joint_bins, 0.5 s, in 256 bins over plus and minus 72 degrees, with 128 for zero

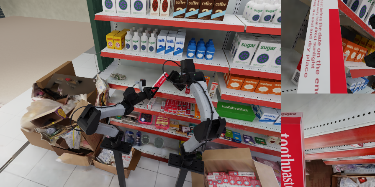R joints 26 71 98 -63 -9 43, 277 -65 398, 66 49 -57, 5 -79 -62, 70. L joints -29 51 26 41 17 -31, 262 29 340, 67 -70 26, -73 -53 43, 24. Camera -564 -102 914, 77 22 -60, 27 -96 0

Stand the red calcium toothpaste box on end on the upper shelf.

129 130 132 125 126 131 184 128 128 128 129 127 127 45
